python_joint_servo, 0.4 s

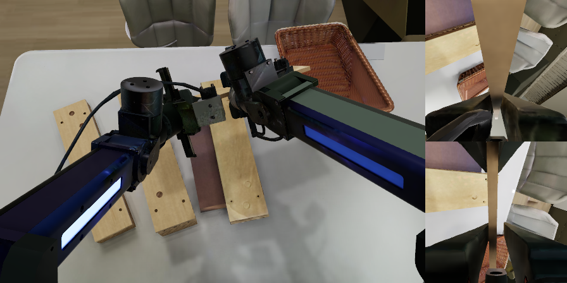R joints 18 119 83 -15 10 98, 508 -101 248, 63 4 -78, 77 12 63, 16. L joints -26 124 76 13 21 65, 493 -29 249, 54 -63 -56, 77 10 63, 8. Camera 173 13 800, 38 -8 -92, -21 -98 0
right.servo_j([0.306, 2.069, 1.446, -0.268, 0.182, 1.715])
right.gripper.move(0.016)
left.servo_j([-0.459, 2.164, 1.329, 0.225, 0.367, 1.131])
left.gripper.move(0.008)

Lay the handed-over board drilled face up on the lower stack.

right.servo_j([0.306, 2.070, 1.451, -0.278, 0.184, 1.715])
right.gripper.move(0.076)
left.servo_j([-0.460, 2.165, 1.327, 0.227, 0.368, 1.127])
left.gripper.move(0.000)
